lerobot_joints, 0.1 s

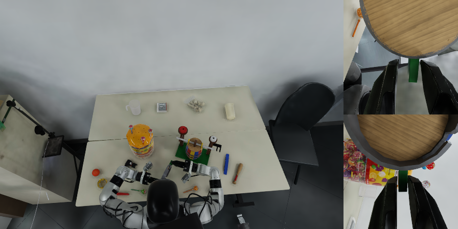R joints -30 -33 -5 8 -59 -73 -2, 268 -41 149, 27 96 3, -19 2 98, 9. L joints -49 60 -40 2 -99 71 -54, 171 29 125, -30 -95 -1, -20 5 98, 23. Camera -106 -13 1159, 57 -3 -82, -5 -100 0
{"right_j1.pos": -29.7, "right_j2.pos": -33.5, "right_j3.pos": -4.9, "right_j4.pos": 7.6, "right_j5.pos": -59.4, "right_j6.pos": -73.4, "right_j7.pos": -2.3, "right_grip.pos": 11, "left_j1.pos": -48.8, "left_j2.pos": 59.9, "left_j3.pos": -39.6, "left_j4.pos": 2.4, "left_j5.pos": -99.1, "left_j6.pos": 71.0, "left_j7.pos": -54.1, "left_grip.pos": 28}

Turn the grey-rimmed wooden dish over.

{"right_j1.pos": -29.5, "right_j2.pos": -33.7, "right_j3.pos": -5.1, "right_j4.pos": 7.5, "right_j5.pos": -59.4, "right_j6.pos": -73.1, "right_j7.pos": -2.0, "right_grip.pos": 0, "left_j1.pos": -49.4, "left_j2.pos": 61.4, "left_j3.pos": -40.1, "left_j4.pos": 4.3, "left_j5.pos": -93.6, "left_j6.pos": 71.6, "left_j7.pos": -61.5, "left_grip.pos": 28}
